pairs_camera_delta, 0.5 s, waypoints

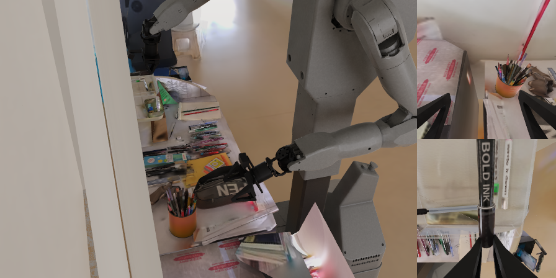R -259 -306 2318, -9 78 62, -24 -62 75, 14. L 72 164 1703, -88 47 11, -24 -62 74, 89. Base. Head -25 62. Camera 1469, 0 -77 -64

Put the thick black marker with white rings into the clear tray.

R: position x=-13 y=+3 z=-1 rotation rx=-0.2 ry=+0.1 rz=-0.2 grip=-4 | L: position x=+0 y=+0 z=+0 rotation rx=+0.0 ry=+0.3 rz=-0.3 grip=-1 | base forward=+0 left=+0 turn_left=+0.0 | head pan=+0.0 tilt=-0.4
